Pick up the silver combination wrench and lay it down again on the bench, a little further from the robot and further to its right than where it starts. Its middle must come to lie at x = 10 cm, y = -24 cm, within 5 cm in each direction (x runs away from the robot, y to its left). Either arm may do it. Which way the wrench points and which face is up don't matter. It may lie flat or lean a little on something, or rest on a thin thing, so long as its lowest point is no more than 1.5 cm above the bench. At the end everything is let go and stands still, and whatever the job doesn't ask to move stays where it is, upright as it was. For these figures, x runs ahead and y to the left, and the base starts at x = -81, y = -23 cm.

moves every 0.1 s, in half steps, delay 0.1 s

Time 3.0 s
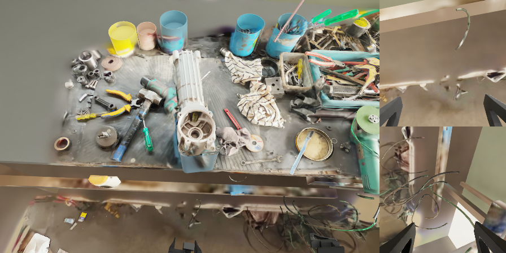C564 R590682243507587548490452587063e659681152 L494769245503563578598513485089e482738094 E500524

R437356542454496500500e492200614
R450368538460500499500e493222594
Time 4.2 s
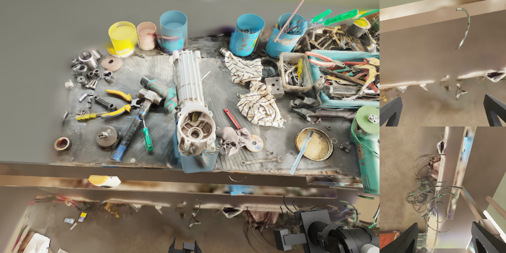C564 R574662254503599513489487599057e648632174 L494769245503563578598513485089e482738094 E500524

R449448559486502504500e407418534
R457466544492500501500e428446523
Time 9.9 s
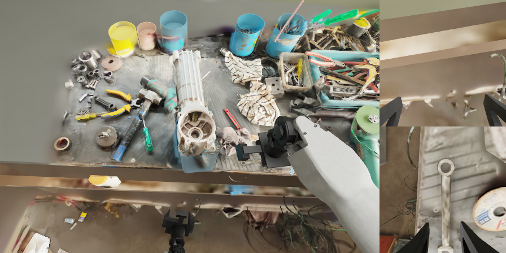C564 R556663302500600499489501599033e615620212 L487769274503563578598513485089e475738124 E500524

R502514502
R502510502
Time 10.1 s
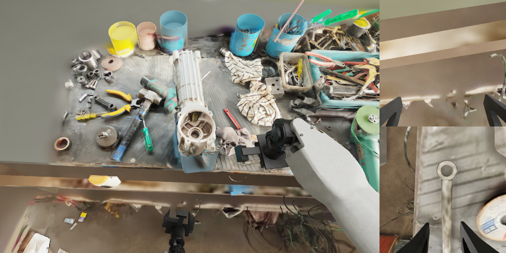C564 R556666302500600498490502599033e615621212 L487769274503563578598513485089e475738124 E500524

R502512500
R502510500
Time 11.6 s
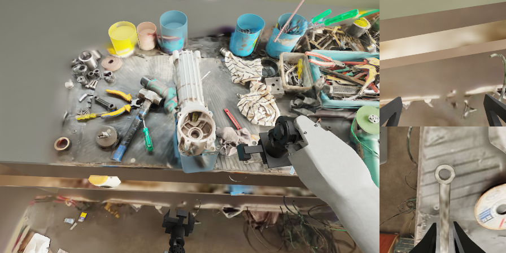C564 R557661302500600499490501599018e615619212 L487769274503563578598513485089e475738124 E500524

R492492499
R494500499
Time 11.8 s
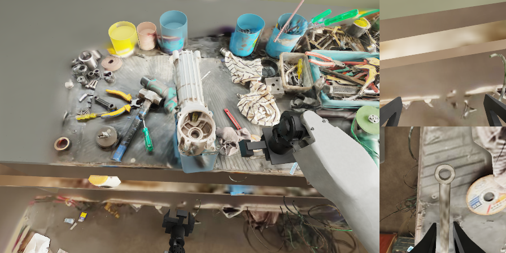C564 R557656303500600501490499599018e615616212 L487769274503563578598513485089e475738124 E500524

R498502498
hold
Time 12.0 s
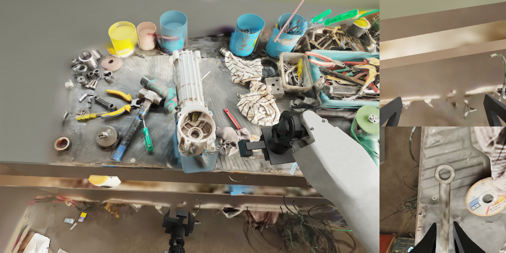C564 R556656303500600501489499599018e614616212 L487769274503563578598513485089e475738124 E500524

hold
hold
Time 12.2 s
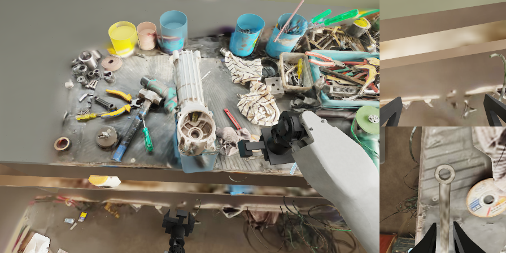C564 R556656302500600501489499599018e614616212 L487769274503563578598513485089e475738124 E500524

R509498507500486500490
R520498512500470500490
R526500517500466500490
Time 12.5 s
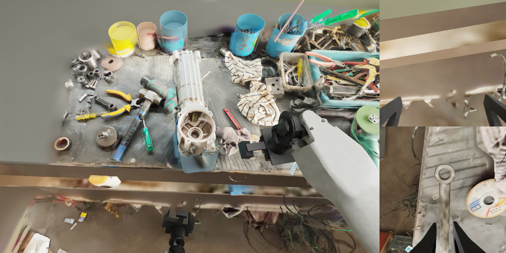C564 R557656303500600501481499598018e614616212 L487769274503563578598513485089e475738124 E500524

R528502517500466500490
R526500517500466500490
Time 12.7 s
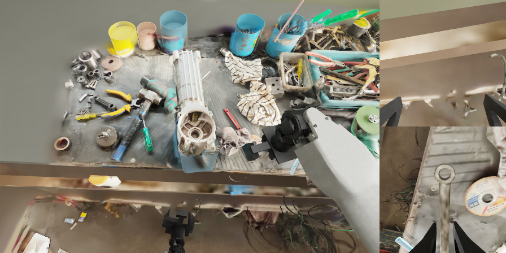C564 R560656305501600501469500595018e614617212 L487769274503563578598513485089e475738124 E500524

R526500515500466502490
R526498515500466502490
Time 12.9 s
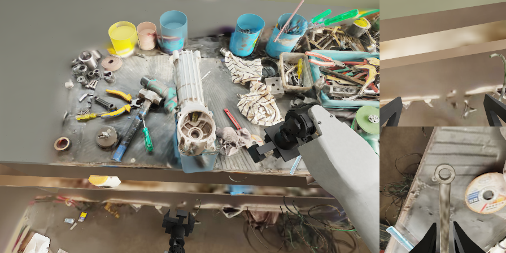C564 R562656306501600501457500590018e614618212 L487769274503563578598513485089e475738124 E500524

R524500515500466500490
R526502517500466500490
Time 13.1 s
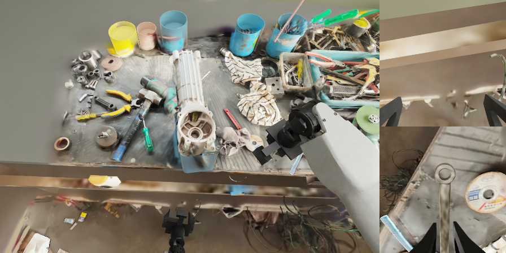C564 R565656307500600501445500584018e614618212 L487769274503563578598513485089e475738124 E500524

R526502517500466500490
R522506513500466500490
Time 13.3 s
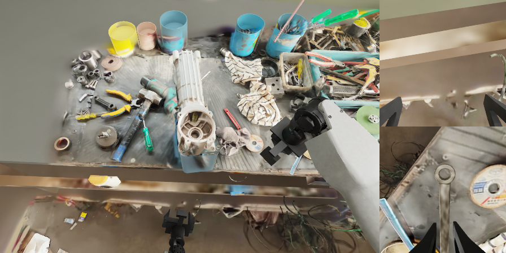C564 R568656309501600501435500576018e614619212 L487769274503563578598513485089e475738124 E500524

R522508513500466500490
R518516512500466502490
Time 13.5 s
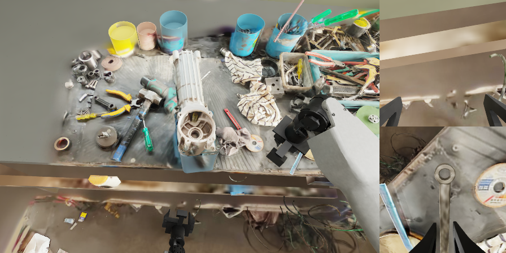C564 R571656311501600501424500565018e613620213 L487769274503563578598513485089e475738124 E500524

R515522510500468502490
R509526505500482500490
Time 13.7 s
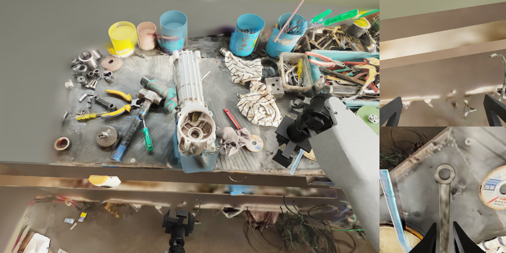C564 R572658312501600501418500557018e613620213 L487769274503563578598513485089e475738124 E500524

R504526501e504502500
R502520502
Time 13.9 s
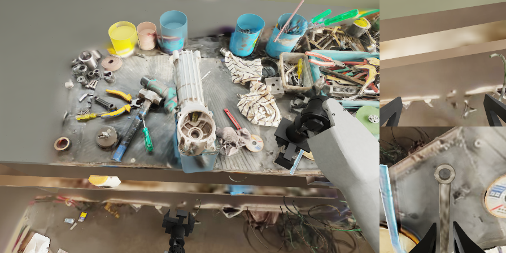C564 R572661312501600500415500552018e613622213 L487769274503563578598513485089e475738124 E500524

R502516500
R498510500
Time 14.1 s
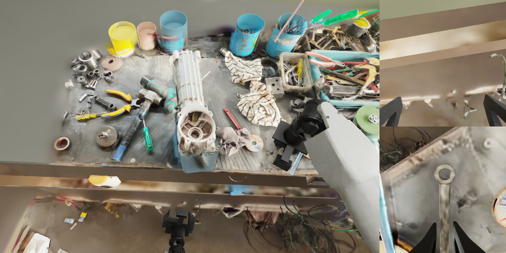C564 R572665311501600499415502552018e614622213 L487769274503563578598513485089e475738124 E500524

R500508502
R504512501
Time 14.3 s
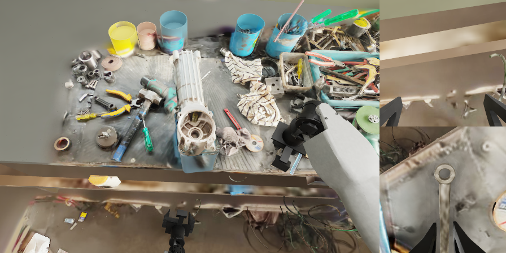C564 R572665311501600499415501552018e614623213 L487769274503563578598513485089e475738124 E500524

R502514502
R504508501
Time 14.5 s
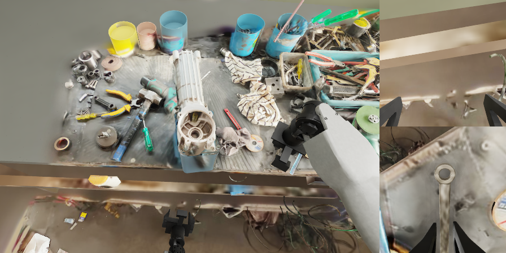C564 R572665312501600500415501552018e614623213 L487769274503563578598513485089e475738124 E500524

hold
hold
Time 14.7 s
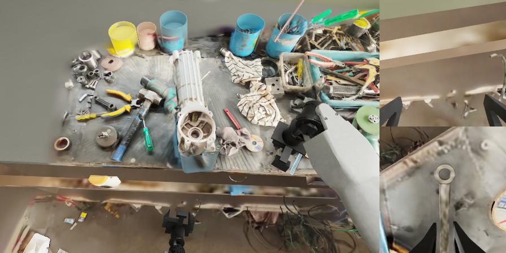C564 R572665312501600500415500552018e614623213 L487769274503563578598513485089e475738124 E500524

hold
hold
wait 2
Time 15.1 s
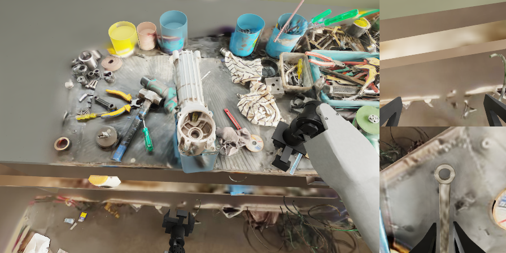C564 R572665312501600500415500553018e614623213 L487769274503563578598513485089e475738124 E500524

hold
hold
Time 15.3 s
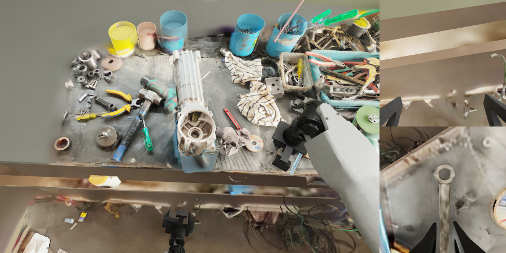C564 R572665312500600500415500553018e614623213 L487769274503563578598513485089e475738124 E500524

hold
R500500500500500500517
R500500500500500500517
R498500500500500500515
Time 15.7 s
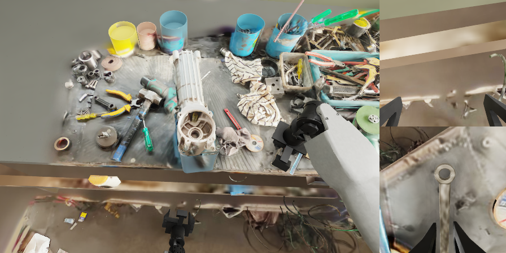C564 R572665312500600500415500553024e614623213 L487769274503563578598513485089e475738124 E500524

hold
hold
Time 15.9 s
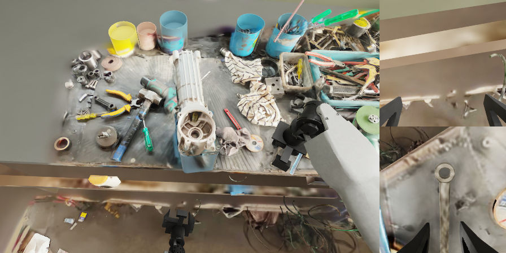C564 R572665312500600500415500553032e614623213 L487769274503563578598513485089e475738124 E500524

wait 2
R500466500
R500432500
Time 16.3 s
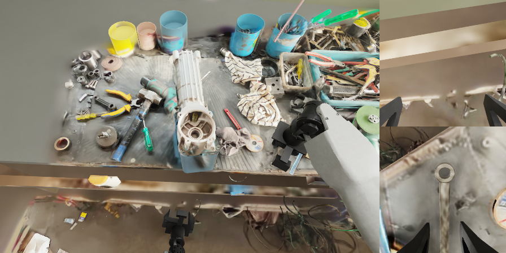C564 R572665312500600500415500553032e614623213 L487769274503563578598513485089e475738124 E500524

R501406488500500500517
R491386479502500502517
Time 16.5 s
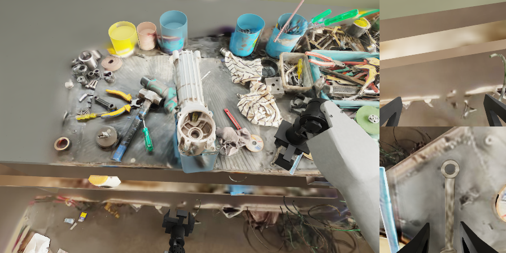C564 R574661311501600499416501554036e614621213 L487769274503563578598513485089e475738124 E500524

R489396461502498502520
R498410450502500498512
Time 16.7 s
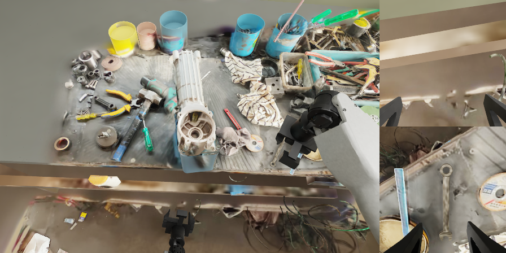C564 R571650308499600499415500553050e615614211 L487769274503563578598513485089e475738124 E500524

R504448467502500500506
R513480490
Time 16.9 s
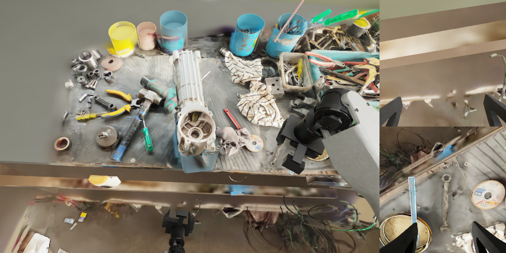C564 R569641304499600500415500552058e618607209 L487769274503563578598513485089e475738124 E500524

R508504501
R502514500
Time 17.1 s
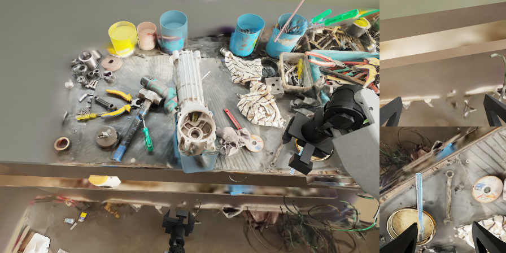C564 R571639303499600501415499553058e620604208 L487769274503563578598513485089e475738124 E500524

R500508500
hold
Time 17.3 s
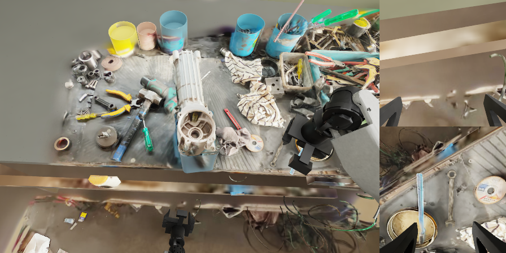C564 R571640303500600500415500553058e620605208 L487769274503563578598513485089e475738124 E500524

hold
hold
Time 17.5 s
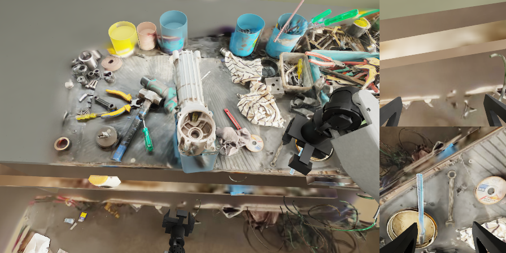C564 R571640303500600500415500553058e620605208 L487769274503563578598513485089e475738124 E500524

hold
hold
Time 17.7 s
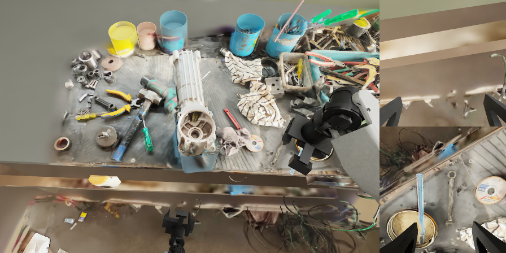C564 R571640303500600500415500553058e620605208 L487769274503563578598513485089e475738124 E500524

hold
hold
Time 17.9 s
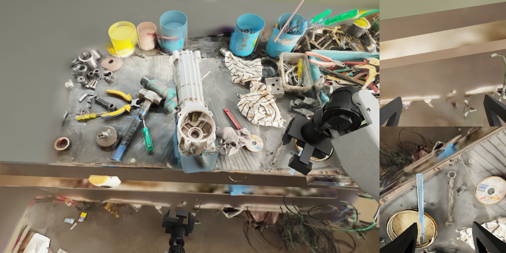C564 R571640303500600500415500553058e620605208 L487769274503563578598513485089e475738124 E500524

hold
hold
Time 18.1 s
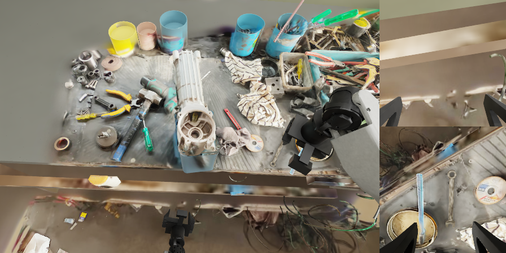C564 R571640303500600500415500553058e620605208 L487769274503563578598513485089e475738124 E500524

hold
hold
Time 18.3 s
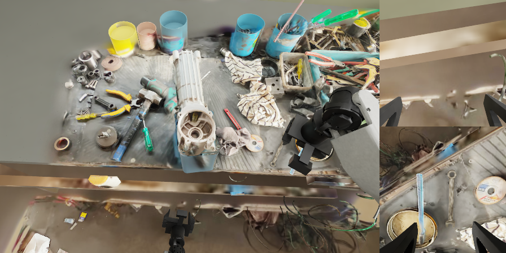C564 R571640303500600500415500553058e620605208 L487769274503563578598513485089e475738124 E500524

hold
hold
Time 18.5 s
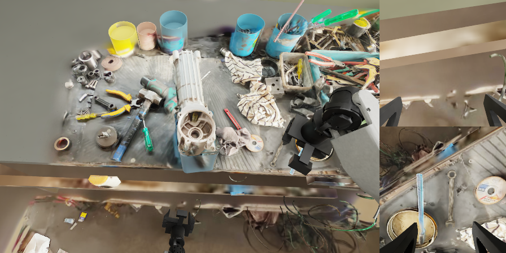C564 R571640303500600500415500553058e620605208 L487769274503563578598513485089e475738124 E500524

done
